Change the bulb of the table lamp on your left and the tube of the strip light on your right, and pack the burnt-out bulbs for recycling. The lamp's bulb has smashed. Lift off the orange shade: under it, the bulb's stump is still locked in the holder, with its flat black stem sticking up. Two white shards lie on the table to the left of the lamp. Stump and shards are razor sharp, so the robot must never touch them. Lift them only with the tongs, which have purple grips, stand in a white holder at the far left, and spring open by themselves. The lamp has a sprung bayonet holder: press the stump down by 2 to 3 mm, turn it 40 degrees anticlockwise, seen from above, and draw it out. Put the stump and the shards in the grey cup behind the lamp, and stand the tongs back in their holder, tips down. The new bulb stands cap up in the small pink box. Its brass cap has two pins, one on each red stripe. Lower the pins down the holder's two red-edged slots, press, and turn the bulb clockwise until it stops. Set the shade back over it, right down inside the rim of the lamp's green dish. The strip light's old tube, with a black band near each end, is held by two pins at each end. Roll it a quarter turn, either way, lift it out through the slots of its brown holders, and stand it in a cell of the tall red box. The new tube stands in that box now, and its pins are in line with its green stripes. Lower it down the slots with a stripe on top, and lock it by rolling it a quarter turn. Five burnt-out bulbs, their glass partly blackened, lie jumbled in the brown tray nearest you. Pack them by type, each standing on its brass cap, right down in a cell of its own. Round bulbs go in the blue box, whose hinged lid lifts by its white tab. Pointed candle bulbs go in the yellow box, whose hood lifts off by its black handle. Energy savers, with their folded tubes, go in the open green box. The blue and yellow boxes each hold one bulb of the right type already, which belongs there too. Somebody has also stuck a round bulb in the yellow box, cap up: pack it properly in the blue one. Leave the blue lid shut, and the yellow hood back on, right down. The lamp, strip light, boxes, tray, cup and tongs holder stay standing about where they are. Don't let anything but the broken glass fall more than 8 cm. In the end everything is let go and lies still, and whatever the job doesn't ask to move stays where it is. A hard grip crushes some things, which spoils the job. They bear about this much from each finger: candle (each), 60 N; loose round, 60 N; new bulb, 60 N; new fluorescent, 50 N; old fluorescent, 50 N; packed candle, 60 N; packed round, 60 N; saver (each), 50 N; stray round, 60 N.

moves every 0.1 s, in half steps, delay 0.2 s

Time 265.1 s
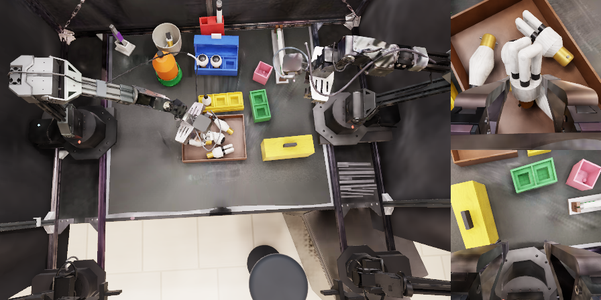C578 R560695337485599501491499400040 L484744313551582475544499590036

hold
hold
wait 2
L506468503502502496490
L512436503505504492490
L514414503505504490490
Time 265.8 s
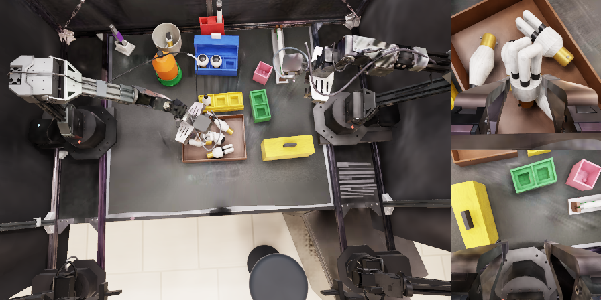C578 R560695337485599501491499400040 L484744313550583476544499590036

L512406503503502492490
L519428508499500492490
L531448511495500492490
L554464523489502483490
L573474536486504477490
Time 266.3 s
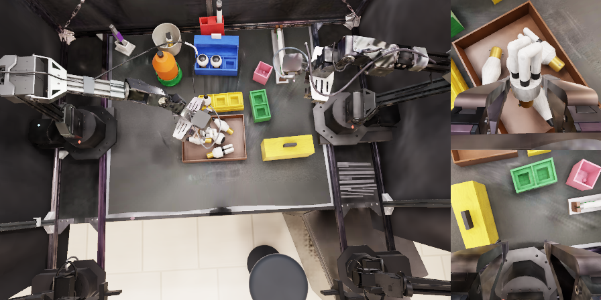C578 R560695337485599501491499400040 L486731313552582475546498589036

L563484534487500483490
L565486534485498483490
L573484532486502479490
L581482539484502475490
L582480545484502475490
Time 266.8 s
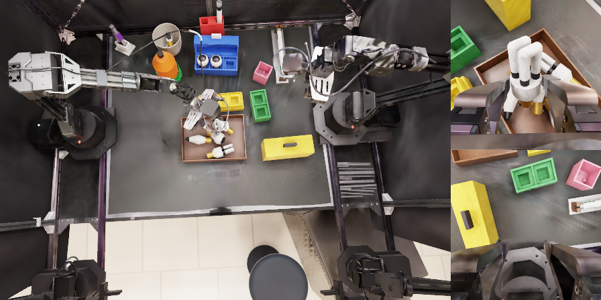C578 R560695337485599501491499400040 L499728319561571465551499586036

L585480543482504474490
L581478541484504475490
L581478541484504475490
L583474541484504475490
L579476539484504475490
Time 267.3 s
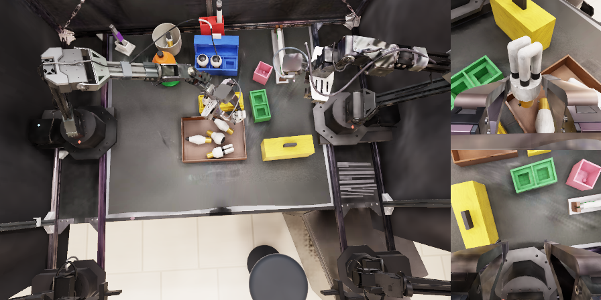C578 R560695337485599501491499400040 L515727327570556456554499584036

L575474539486504475490
L567474534486504477490
L556474529488504481490
L546480524491504483490
L538482523493502483490
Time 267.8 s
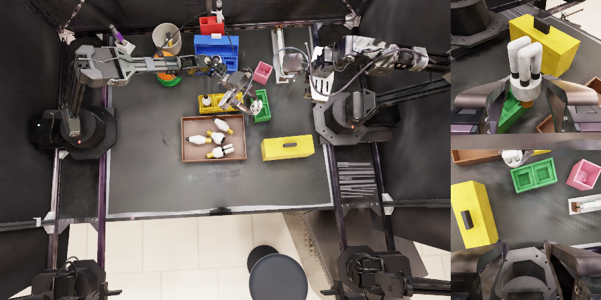C578 R560695337485599501491499400040 L529726333575542448557500582036

L531484517495502486490
L519488512497500490490
L511490509499498494490
L507494507
L505494506
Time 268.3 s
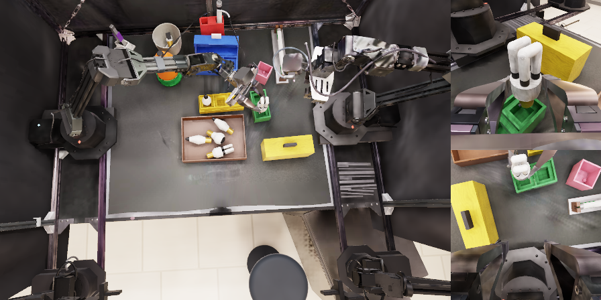C578 R560695337485599501491499400040 L534728336576536445559500581036

L505496506
L505496506
L505492506
L503486506
L504484504
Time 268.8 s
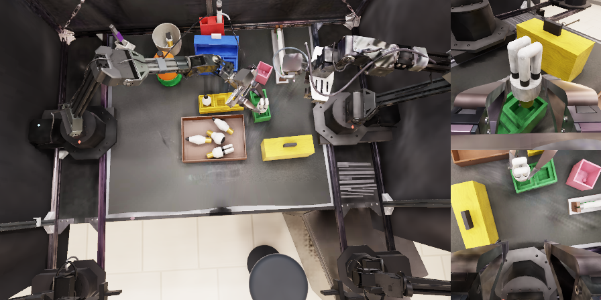C578 R560695337485599501491499400040 L534731336576536445559499581036

L504484504
L504484504
L504486504
L502488504
L502490504
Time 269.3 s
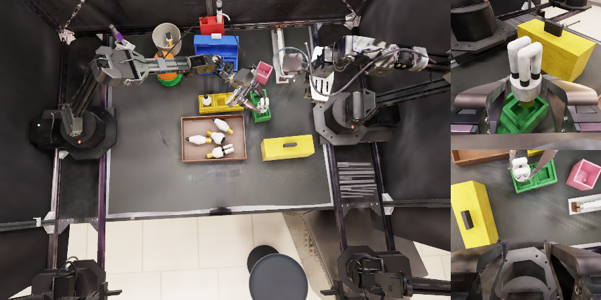C578 R560695337485599501491499400040 L535730336576535446558499581036

L502490502
L502490502
L502490500
L502490500
L502490500
L502490500
L500492500
L500496500
L500496500
L500496500
L500496500
hold
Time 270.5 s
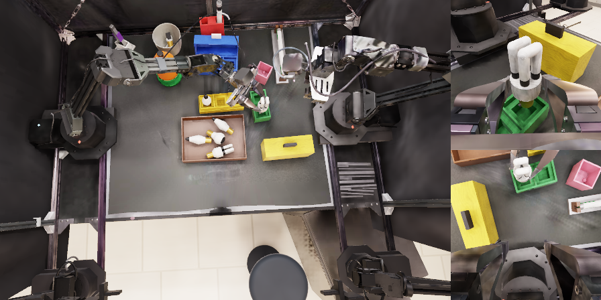C578 R560695337485599501491499400040 L535729336577534446558499581036

hold
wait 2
L500514502
L502526502498500500490
L502536504
L500544504
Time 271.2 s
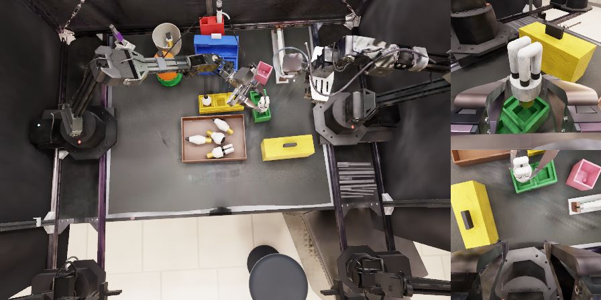C578 R560695337485599501491499400040 L535729337577533446558497581036

L500550502
L500548500
L500546498
L498544498
L500542498
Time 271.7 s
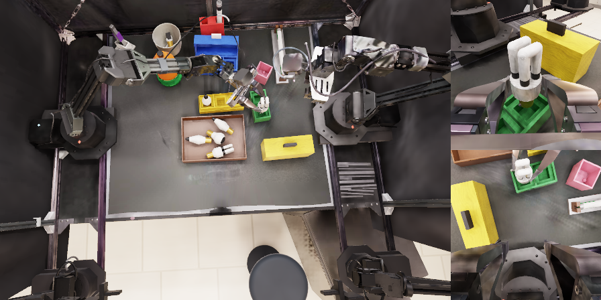C578 R560695337485599501491499400040 L535732337578532446558497581036

L502544500
L500542498
L500536498
L498534498
L498532498
